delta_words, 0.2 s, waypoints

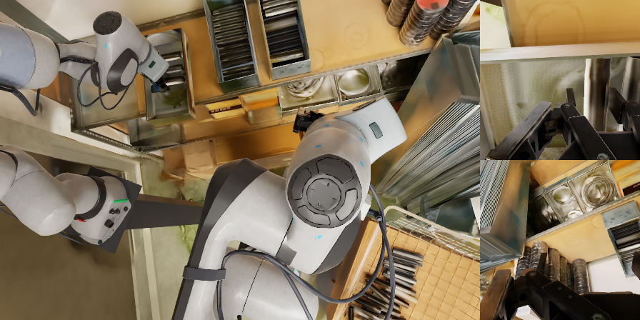R 79 632 173, 16 88 44, -94 1 33, 87. L -420 991 430, 0 100 -2, -8 2 100, 41. Camera 1505, -17 97 16, 99 17 0

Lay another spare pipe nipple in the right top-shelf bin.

R open 1 L right 6 down 8 away 5 tipaway 1 open 1
